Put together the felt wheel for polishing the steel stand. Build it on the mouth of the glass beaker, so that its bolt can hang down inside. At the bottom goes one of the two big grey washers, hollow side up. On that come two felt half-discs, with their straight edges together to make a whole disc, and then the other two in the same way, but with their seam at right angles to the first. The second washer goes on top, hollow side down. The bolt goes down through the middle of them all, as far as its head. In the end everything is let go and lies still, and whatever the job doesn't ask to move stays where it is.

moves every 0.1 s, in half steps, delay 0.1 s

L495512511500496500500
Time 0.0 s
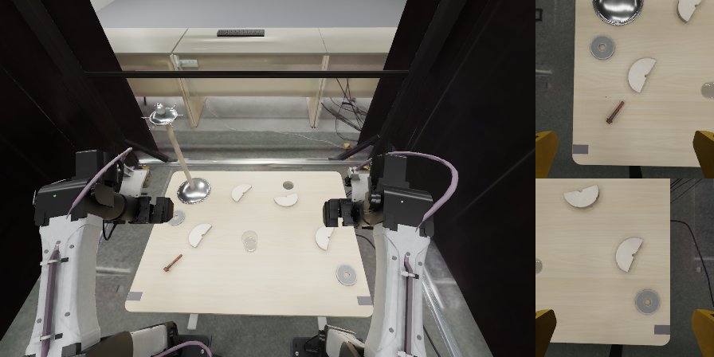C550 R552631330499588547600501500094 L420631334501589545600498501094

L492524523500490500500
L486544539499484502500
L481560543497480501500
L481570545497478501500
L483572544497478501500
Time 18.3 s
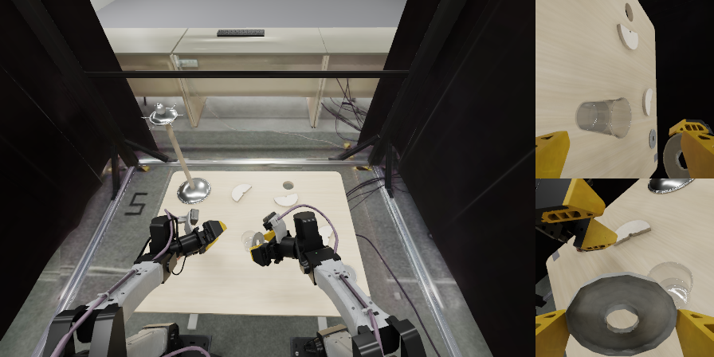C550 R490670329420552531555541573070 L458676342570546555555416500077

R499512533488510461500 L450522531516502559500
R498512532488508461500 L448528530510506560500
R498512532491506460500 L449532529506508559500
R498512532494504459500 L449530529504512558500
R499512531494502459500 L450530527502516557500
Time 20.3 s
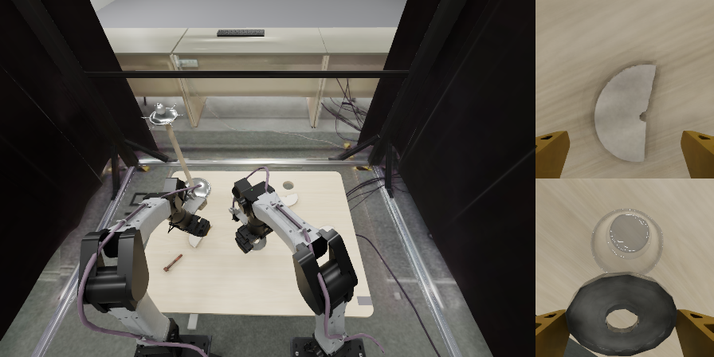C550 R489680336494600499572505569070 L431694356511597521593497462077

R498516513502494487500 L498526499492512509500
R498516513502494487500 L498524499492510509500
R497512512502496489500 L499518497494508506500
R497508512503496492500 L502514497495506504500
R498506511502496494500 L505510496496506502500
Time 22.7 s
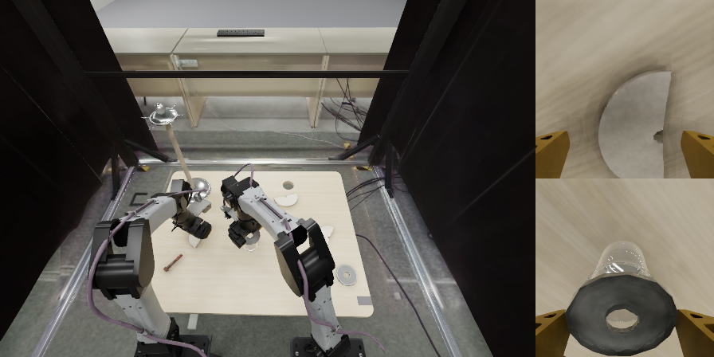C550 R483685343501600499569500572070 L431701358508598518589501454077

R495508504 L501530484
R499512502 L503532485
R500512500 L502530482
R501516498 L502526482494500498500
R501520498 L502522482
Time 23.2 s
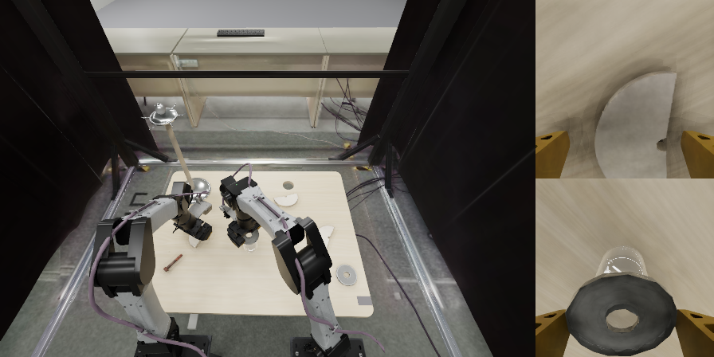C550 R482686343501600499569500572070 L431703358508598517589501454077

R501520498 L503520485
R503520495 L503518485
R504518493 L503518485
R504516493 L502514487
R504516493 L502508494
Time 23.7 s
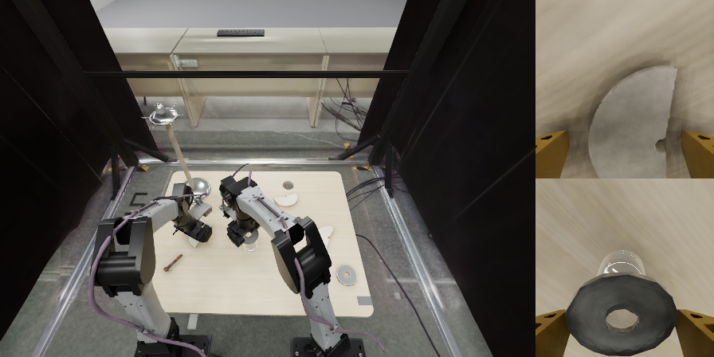C550 R482687344501600499569500572070 L431705356508598515589500454077

R504512493 L502504497
R502506497
hold
hold
hold
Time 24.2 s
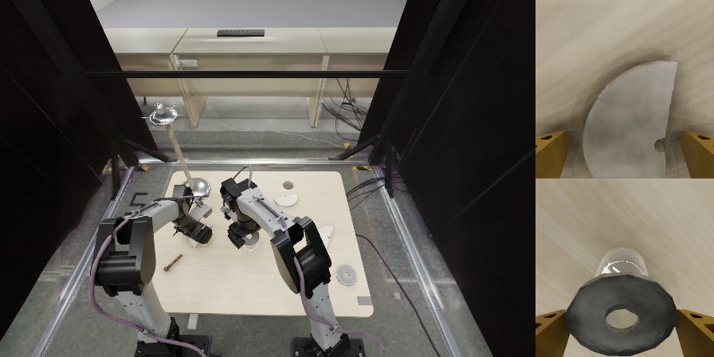C550 R482688343502600498570500572070 L431706356508599515589500454077

R500500500502500501520 L502498501501500498460
R500500500502500501520 L502500501501500498460
R501498498500500500511 L500500500500500500460
R500494500 L500498500500500500460
R500494500 L500498500500500500460
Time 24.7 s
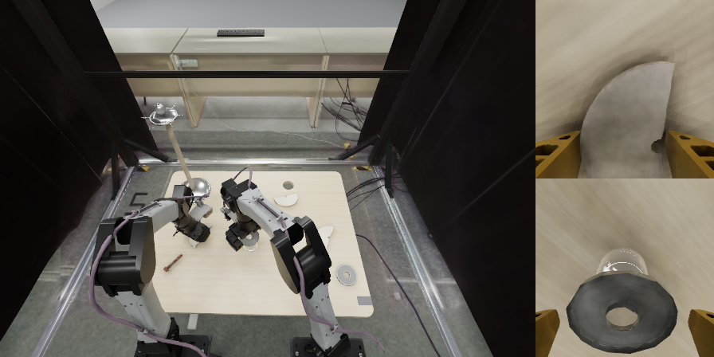C550 R483689343502600498570500571089 L431706356509598515589499454055

R499494502
R499480502505500503500 L500484500504500501490
R499466502507500504500 L499470502507500500490
R499446502510500509500 L499450502512500501490
R498424503515500513500 L499428502519500501490
R518422505514510512487 L504418505517504500490
R539434507510520507487 L509422504512508501490
R565460508504532505494 L524434504506518502490
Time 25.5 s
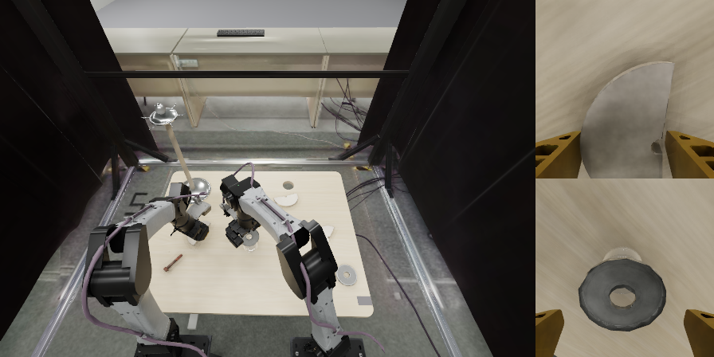C550 R483681343498600504571499570077 L431699354509598518588500453055

R588478513501542503500 L535428516509524501490
R575486510499536502500 L530430523514522500490
R571486509501536503500 L534428525514524500490
R577486508501540503500 L538426518512526501490
R565484508503534502500 L534432521513524502490
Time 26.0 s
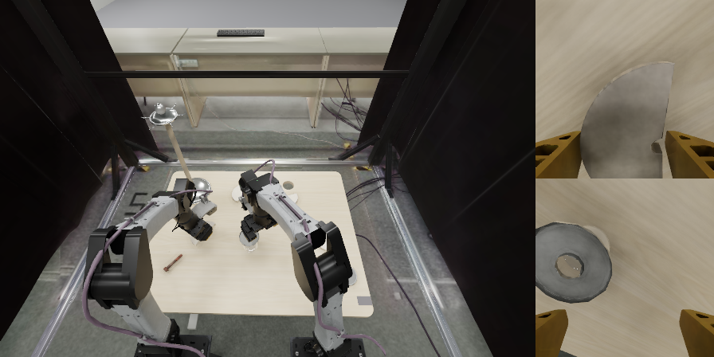C550 R498681344500600501586500551077 L438693353511599513580499440055

R571484512503538502500 L537432520514524500490
R574488511503540502500 L539430514512528501490
R563488511503534502500 L532434517513522499490
R569492513503536502500 L538436518513524499490
R574496511503540502500 L544440513510528499490
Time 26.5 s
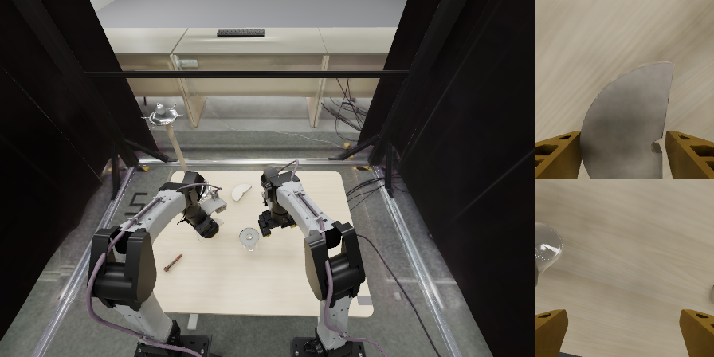C550 R511682346501600499595499530077 L446687353513599511570498429055

R564494509505534503500 L539446514511524498490
R567498509505536503500 L543454515511526498490
R571502509503538502500 L545460509506526499490
R560502507503532502500 L541464511506522499490
R564506509503536502500 L545472511506524499490
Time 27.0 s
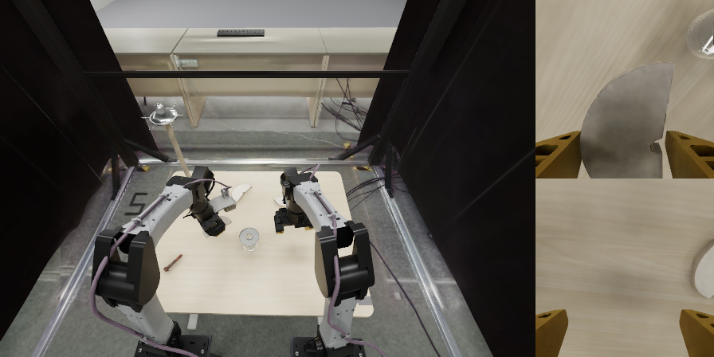C550 R523684347501600498600499509077 L454681353515598510558499419055

R568512510503540502500 L549480509503526499490
R560510507502534501500 L543482507503522499490
R566514506502536501500 L548484508504524498490
R569522508500540500500 L552484506503526499490
R560520504499534502500 L545486509503524499490
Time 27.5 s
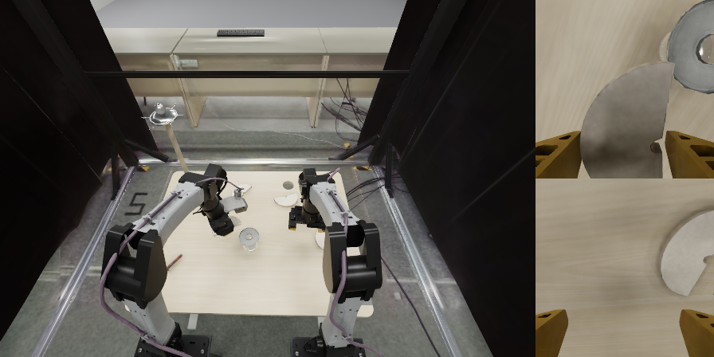C550 R536687350501600500599499484077 L464680352516598506543499410055

R558526503497532501500 L542488506504522498490
R551534503494528501500 L533488508504518498490
R550538500494528501500 L533488508504516498490
R546534500494526501500 L530488508503514499490
R530522498496518502500 L520486509501510498490
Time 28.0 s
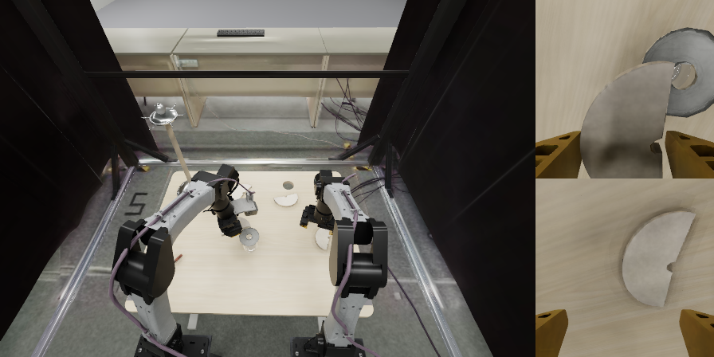C550 R545691351501600499595499468077 L471681352517598504533498405055

R524522500497514501500 L515488510504508498490
R519524501497510501500 L514490512504506498490
R521528497497510501500 L515492510504506498490
R521528495496510502500 L515494510504506498490
R521526495496510502500 L514492512504504498490
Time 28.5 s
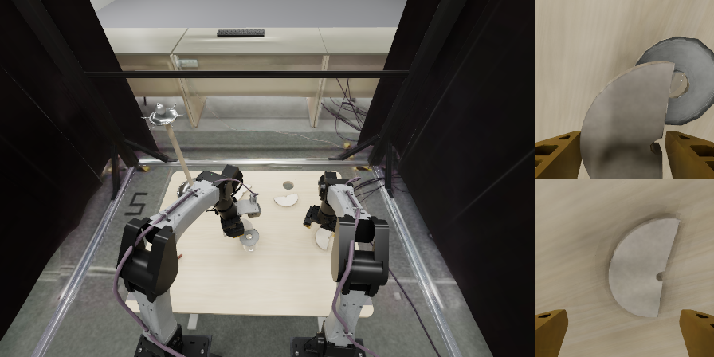C550 R549694351500600499592499461077 L473682351517599502528497404055

R519526496496510502500 L514492512505504496490
R518526498496508502500 L515492513505504496490
R515520496496508502500 L513490513505504496490
R512516496497506501500 L509490511504504498490
R509512497 L508490513504502498490
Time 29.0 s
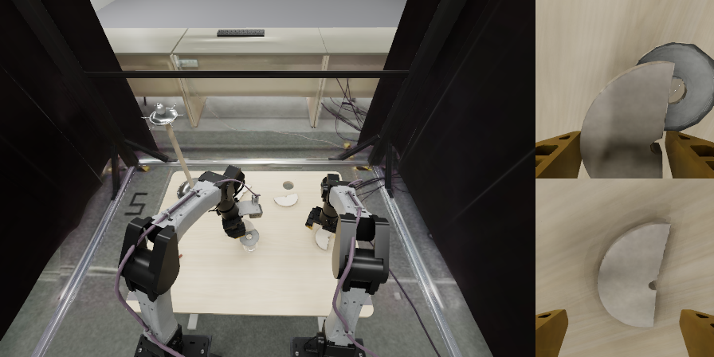C550 R550697351500600498591499458077 L474683351517599501527496404055

R508512496 L508488513507502497490
R509512494 L508488513507502497490
R509510494 L507488512
R509508497 L504488508
R506506499 L501492506
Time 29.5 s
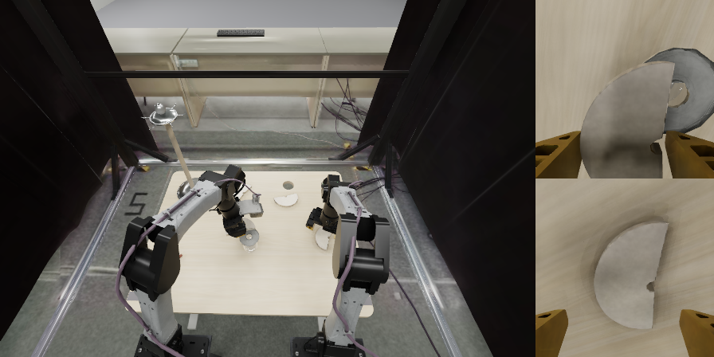C550 R551698351500600498590499457077 L475682352518598503526498403055

R503504499 L501496503
hold
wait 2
R499512504 L512502496
R500524507500504500500 L522504493
R501524506 L520504492
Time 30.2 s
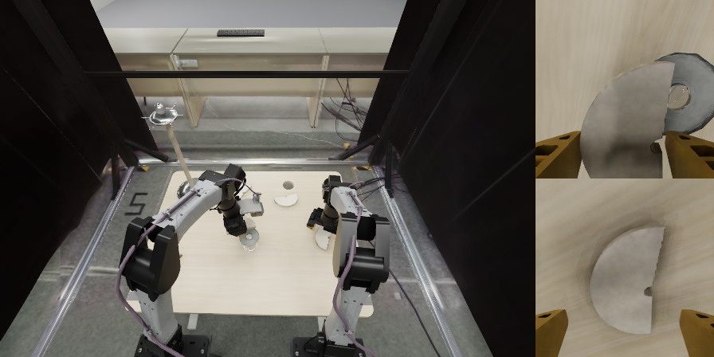C550 R552700352500600498590499456077 L477682352519598504524500403055

R501520498 L517508490
R500514500 L514508493
R500514500 L516510491
R498514499 L511512491496496502490
R499514497 L504516493496496502490
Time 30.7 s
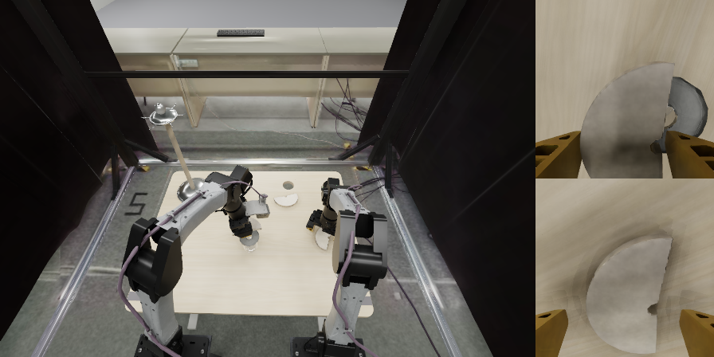C550 R552704352500600498589499455077 L481682351519598505523500403055

R498516499 L498522496496496502490
R498510499 L496522495495496504490
R499506497 L494526491492496504490
L493528488492496504490
L493526488492496504490
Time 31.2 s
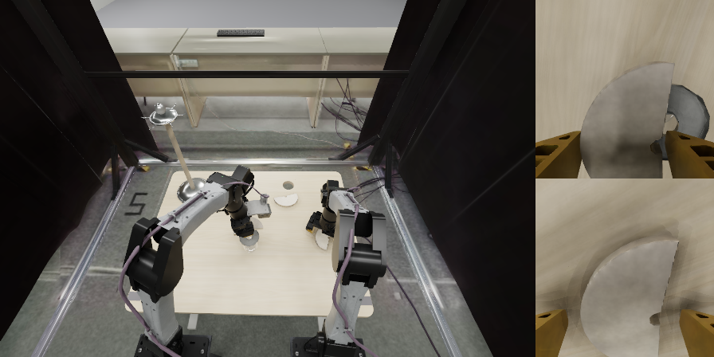C550 R552705352500600497589499455077 L481682352520598506523501403055

L493524488492496504490
L492524487492496504490
L492524487492496504490
L492524487492496504490
L493524486492496504490
L492522487492496504490
L494514491495496504490
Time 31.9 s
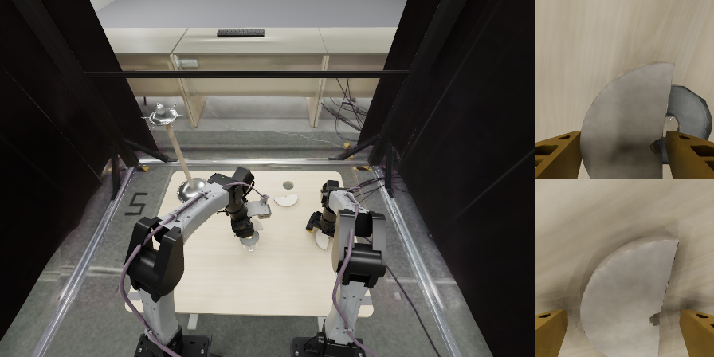C550 R552706352500600497589499455077 L481684351519598504524500403055

L496506495
L498502496
hold
hold
hold
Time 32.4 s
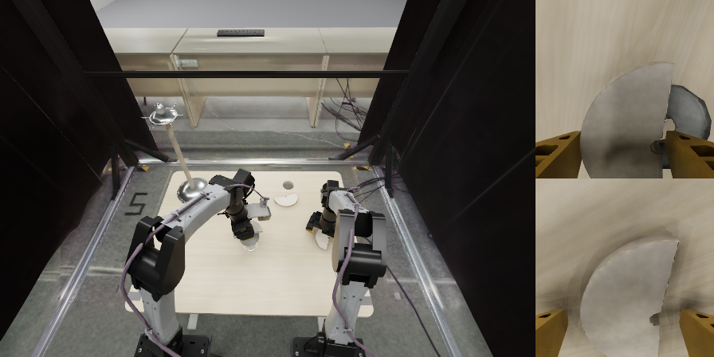C550 R552706352500600497589499455077 L481685350518598503525498403055

hold
hold
hold
hold
R500500500500500500460 L500498500501502498522
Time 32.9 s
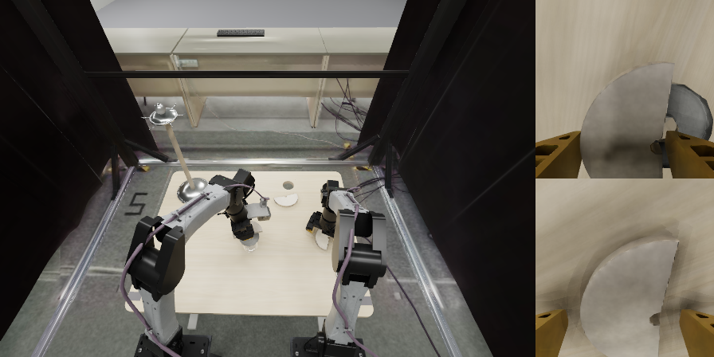C550 R552706352500600497589499455077 L481685350518598503526498403055

R500500500500500500460 L500498500501502498522
R500500500500500500460 L502498501501500498518
R500500500500500500460 L501496503
R499500502500500500460 L501496503
R499500502500500500460 L502496501
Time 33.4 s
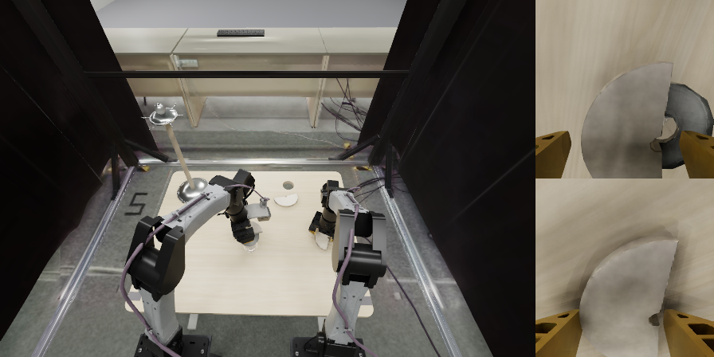C550 R552706352500600497589499455055 L481686350518598503526498403075

R499486502503500499490 L502482501504500498500
R499472502507500500490 L501468503508500496500
R501450503513500499490 L501446503512500493500
R501428503517500500490 L501426503517500492500
R495418504517490500490 L500430507514498493500
R489418502513480499490 L499442512509498494500
R475434498508466498490 L497460527507494493500
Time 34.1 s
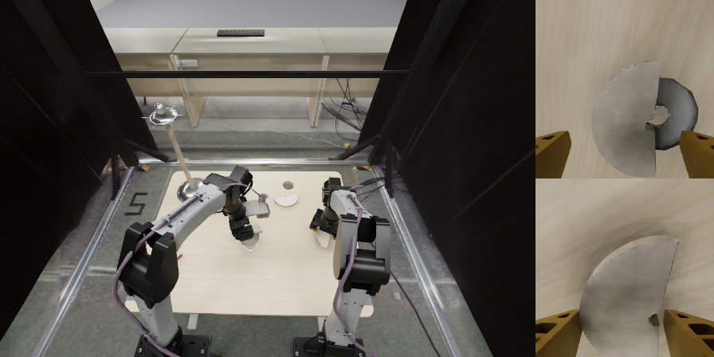C550 R552698351501600501590500456055 L481678350520598508526503403075

R463440501508454498490 L495470540508490491500
R453438505510444499490 L494478549508486491500
R447434503510440499490 L491484559508482488500
R447434503511438498490 L492490565506480487500
R446434505513438499490 L491500564503478488500
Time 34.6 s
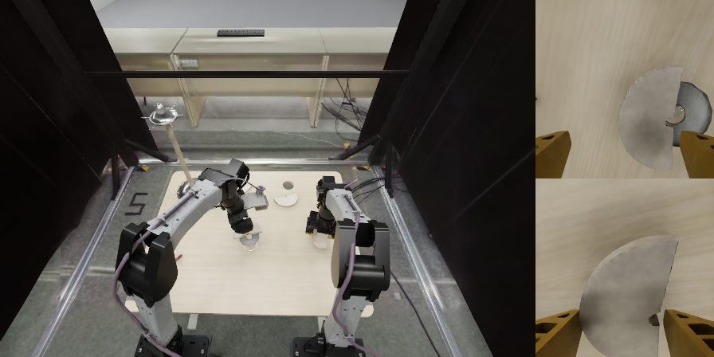C550 R546694347500600498598499480055 L480675356523596514531507405075

R446434505512438501490 L491502564503478488500
R449436504512440501490 L491500564503478488500
R447438503512440501490 L491500564503480488500
R447438500512438501490 L490500565503480488500
R447436500512438501490 L490504565505480486500
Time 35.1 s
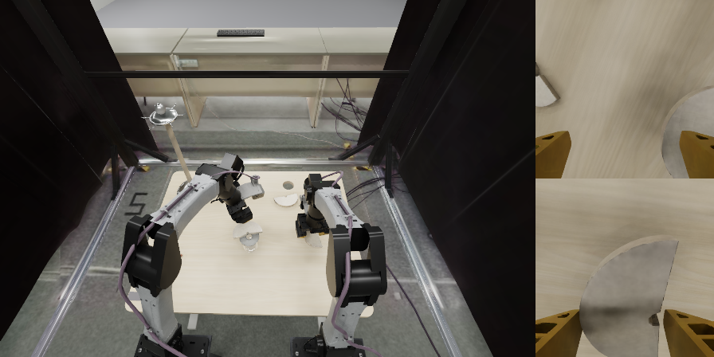C550 R535689345501600498598500519055 L477676368526594521544507410075

R447436500512438501490 L490506565505478486500
R445436499511438502490 L489508563503478488500
R445438499511438502490 L489510563503478488500
R445440499512438503490 L489512563505480486500
R445440496512440503490 L487514562503480485500
